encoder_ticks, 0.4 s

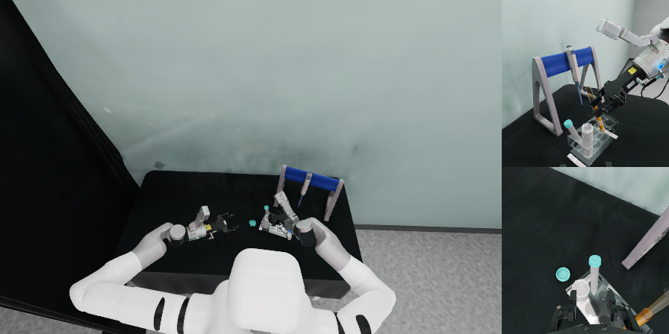R joints 36 41 -47 -117 77 53 -34, 467 -52 176, 61 43 -66, 58 -82 0, 38. L joints -24 76 52 -111 -59 -8 -23, 406 133 198, 48 -83 -27, -86 -50 0, 50. Camera -94 24 1215, 63 4 -78, 9 -100 1
2458,2519,1510,720,2919,2650,1666,38,1777,2915,2642,789,1377,1956,1784,50

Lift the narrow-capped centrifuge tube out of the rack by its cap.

2535,2483,1460,764,2984,2669,1589,37,1778,2918,2642,787,1376,1955,1784,51
